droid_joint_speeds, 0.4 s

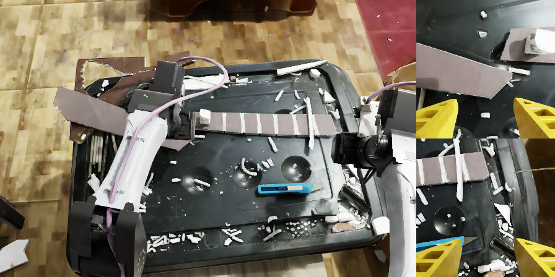R joints -12 98 89 -57 -3 -7, 398 -273 148, 42 -4 -91, -8 -100 0, 51. L joints -9 121 107 -57 -2 -8, 479 123 85, 33 -1 -94, -2 -100 0, 55. Camera 71 17 866, 44 2 -90, 2 -100 -2

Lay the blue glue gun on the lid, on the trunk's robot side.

[0.00, 0.00, 0.00, 0.00, 0.00, 0.00, 0.45, 0.25, -0.26, -0.36, -0.05, 0.03, 0.04, 0.41]
